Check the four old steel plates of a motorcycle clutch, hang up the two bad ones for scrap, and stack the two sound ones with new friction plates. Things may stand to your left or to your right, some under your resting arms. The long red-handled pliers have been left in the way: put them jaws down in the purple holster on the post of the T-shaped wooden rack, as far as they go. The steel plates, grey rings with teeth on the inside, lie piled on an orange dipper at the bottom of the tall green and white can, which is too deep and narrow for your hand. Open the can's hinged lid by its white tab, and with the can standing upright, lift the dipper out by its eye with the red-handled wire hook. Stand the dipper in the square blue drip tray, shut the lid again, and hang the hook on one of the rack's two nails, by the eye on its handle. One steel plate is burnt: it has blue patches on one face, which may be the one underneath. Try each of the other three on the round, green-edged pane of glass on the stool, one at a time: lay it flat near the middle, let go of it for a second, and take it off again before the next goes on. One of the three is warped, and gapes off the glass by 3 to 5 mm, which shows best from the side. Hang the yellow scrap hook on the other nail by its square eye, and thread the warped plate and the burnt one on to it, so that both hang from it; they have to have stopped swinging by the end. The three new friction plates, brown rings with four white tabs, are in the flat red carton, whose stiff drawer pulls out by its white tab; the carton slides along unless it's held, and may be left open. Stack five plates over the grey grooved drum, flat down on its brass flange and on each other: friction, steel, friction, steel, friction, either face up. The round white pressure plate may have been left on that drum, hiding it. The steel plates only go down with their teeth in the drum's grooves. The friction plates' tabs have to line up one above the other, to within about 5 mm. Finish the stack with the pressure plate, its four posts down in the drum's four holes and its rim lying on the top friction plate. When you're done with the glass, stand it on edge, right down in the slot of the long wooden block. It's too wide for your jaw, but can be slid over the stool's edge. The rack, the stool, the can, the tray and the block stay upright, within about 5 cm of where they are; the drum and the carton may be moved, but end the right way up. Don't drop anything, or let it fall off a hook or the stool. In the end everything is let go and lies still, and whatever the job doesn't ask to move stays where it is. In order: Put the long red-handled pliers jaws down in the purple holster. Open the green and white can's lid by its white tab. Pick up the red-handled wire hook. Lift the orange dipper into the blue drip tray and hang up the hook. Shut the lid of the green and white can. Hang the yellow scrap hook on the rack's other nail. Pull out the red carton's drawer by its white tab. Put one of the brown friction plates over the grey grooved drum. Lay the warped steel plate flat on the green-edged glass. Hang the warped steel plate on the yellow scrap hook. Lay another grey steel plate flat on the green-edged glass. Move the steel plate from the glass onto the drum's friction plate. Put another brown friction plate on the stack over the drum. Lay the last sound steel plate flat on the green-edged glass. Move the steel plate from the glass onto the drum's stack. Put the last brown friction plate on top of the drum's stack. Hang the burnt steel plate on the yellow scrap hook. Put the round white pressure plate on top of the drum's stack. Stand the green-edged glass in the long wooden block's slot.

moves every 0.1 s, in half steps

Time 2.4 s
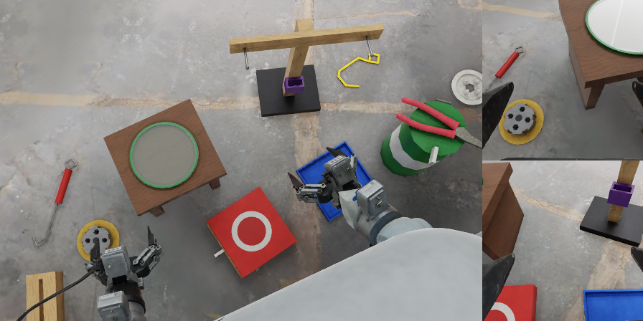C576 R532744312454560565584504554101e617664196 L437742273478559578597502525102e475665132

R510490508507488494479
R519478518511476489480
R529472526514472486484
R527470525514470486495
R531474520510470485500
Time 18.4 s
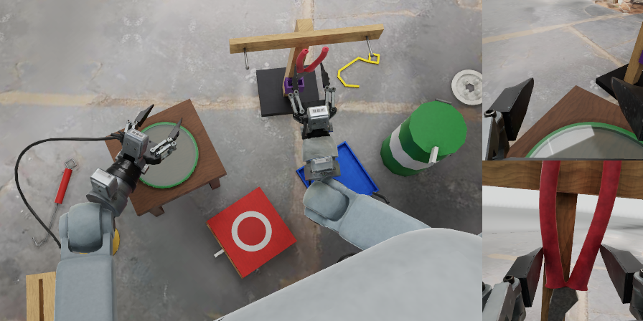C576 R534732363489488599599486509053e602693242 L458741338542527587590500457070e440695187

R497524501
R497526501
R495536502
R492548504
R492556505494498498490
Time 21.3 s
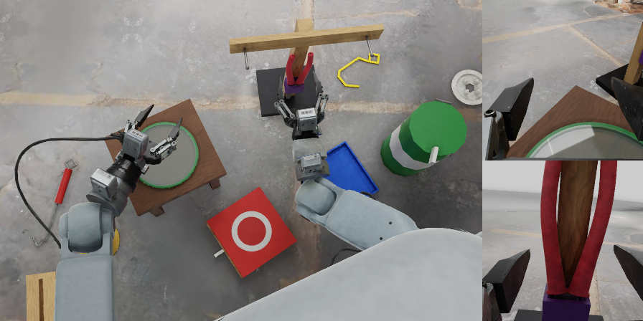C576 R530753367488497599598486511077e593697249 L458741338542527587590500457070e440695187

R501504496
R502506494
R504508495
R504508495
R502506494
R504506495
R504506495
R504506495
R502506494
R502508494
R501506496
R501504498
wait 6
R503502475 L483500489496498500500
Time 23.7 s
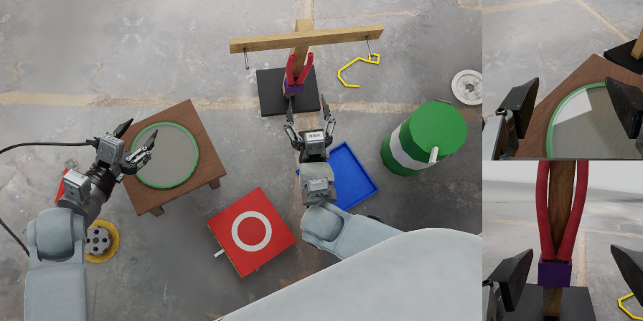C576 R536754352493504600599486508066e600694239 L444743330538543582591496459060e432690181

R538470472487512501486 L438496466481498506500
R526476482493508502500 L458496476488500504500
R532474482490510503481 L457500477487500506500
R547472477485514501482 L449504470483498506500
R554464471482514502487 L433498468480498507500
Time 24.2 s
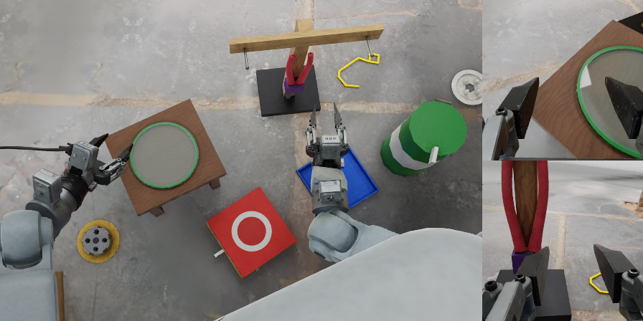C576 R547750345504518598599486499041e609688231 L430745321535558574592494461060e424685179

R532472482490510503500 L458496480488498504500
R534470483491510501500 L457502484490498505500
R548472475483514500500 L452516473483498506500
R556464470482516502500 L435518469479496509500
R554460471484516503500e523468455 L438524470480496507500
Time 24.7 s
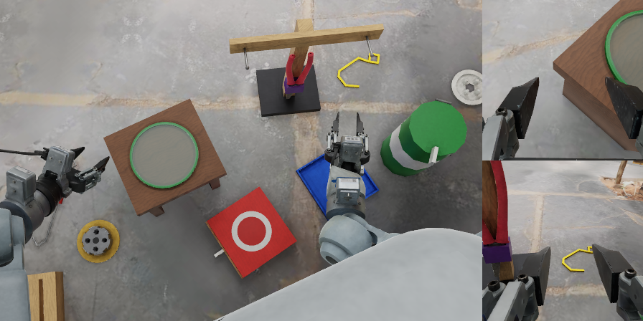C576 R557745339514530594598486490040e616682225 L419747315530569566593493464060e418680179

R554462469482516502500e521468456 L442534472482496508500
R554464469482516502500 L444538473482496508500
R552466470486514503500 L450542475482496508500
R552470468487512506500 L447546476482496508500
R553472467485510505500 L451550477483496506500e477486521
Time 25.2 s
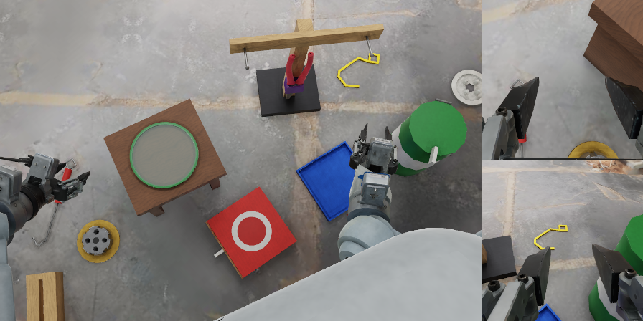C576 R571740329525546585597485480040e622674216 L406757308523580555595494468060e413678182

R554474465487510506500 L449552477484496509500e479488522
R553476462491508507500e529444462 L447554476484496509500
R553480460490506509500e530436460 L449554477482494508500
R554484458492506510500 L448554478482494508500
R554484458496504511500 L454554481485494507500
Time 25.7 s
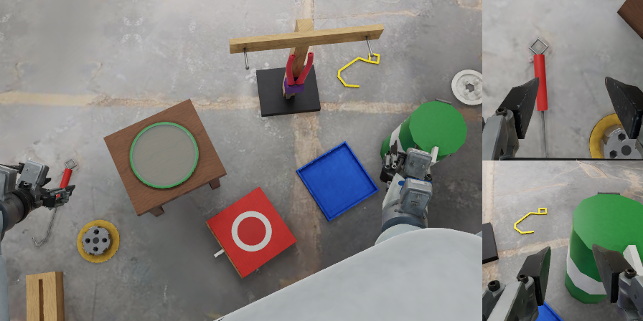C576 R586736317526558577596491474040e630657207 L392772302514590542596497473060e409676189

R548490458496502511500 L456550479485494507500
R533490474496502505500 L471532485490496505500
R526492482498502506500 L476524491492498504500
R523492483499500508500 L474526488492498504500
R525494479 L478526490492498504500
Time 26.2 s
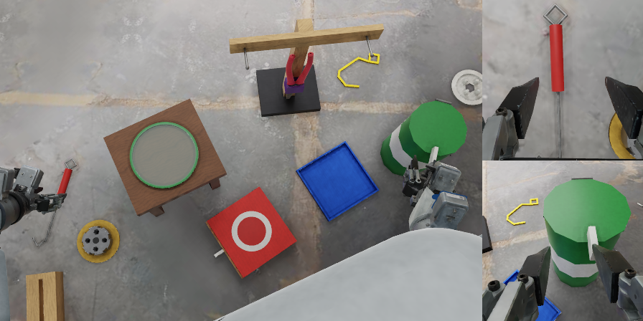C576 R594736310523562575596497472040e636643204 L384780298510594534597498477060e409677194

R520492486499500504500 L482520491492498504500
R514494490 L487516495
R512492496499500502500 L489512496497500501500
R509496493 L489512494497500503500
R508494495501500503500 L491510496497500503500
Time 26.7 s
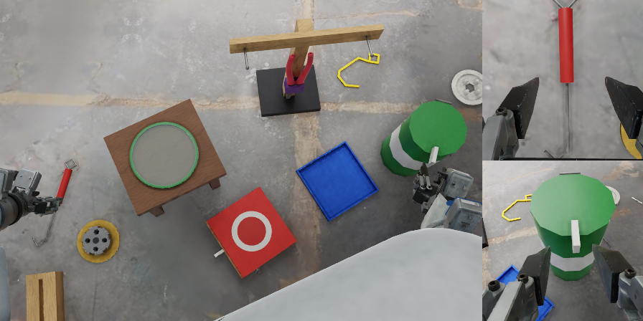C576 R597735306522564574596499472040e638636203 L381784297507595530597500477060e409677197

R508494495500500504500 L490510498496498500500
R510494495 L489510496
R504494500 L493506497
R501496503 L498504499
R498496506
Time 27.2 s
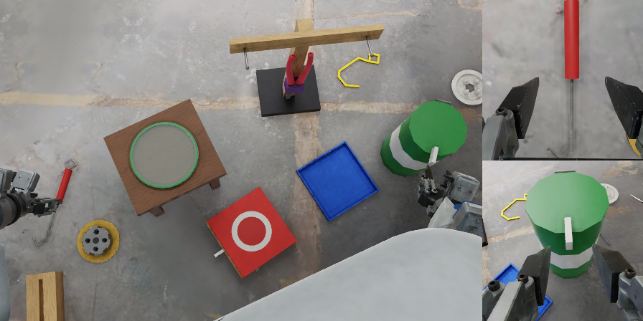C576 R599735305522564573596500472040e639633202 L379785296507596528598499478060e409677199

R498496506
R498496506
R498496506
R498496506
R499496504
R499498504
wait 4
R503516514500500500495
R506530524500500500495
R510534525498500499492
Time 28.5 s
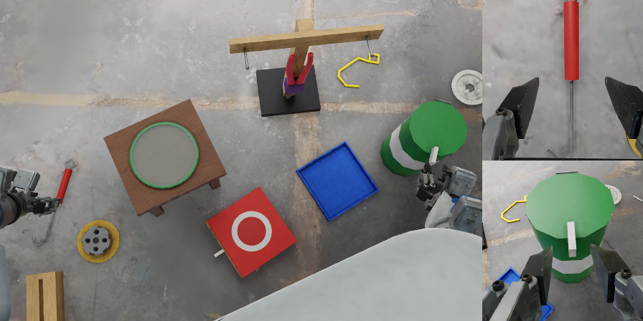C576 R599738309521564574596501472035e639636204 L380785296507596528598499478060e409677199

R507522511498500499492
R505516510500500500492
R505518510500500500495
R505520510
R502518507
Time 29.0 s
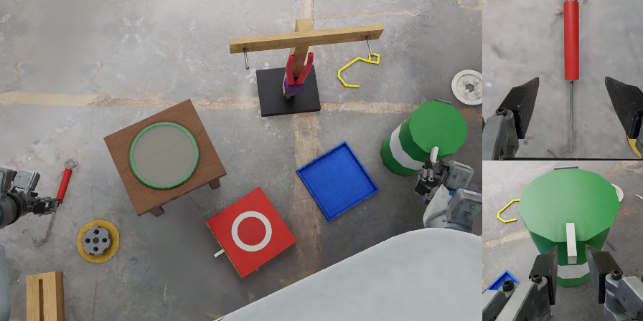C576 R601742312521564574596501472026e639640206 L380785296507596528598499478060e409677199

R502516505
R502516505
R502516505
R502514505
R502510501500500500495
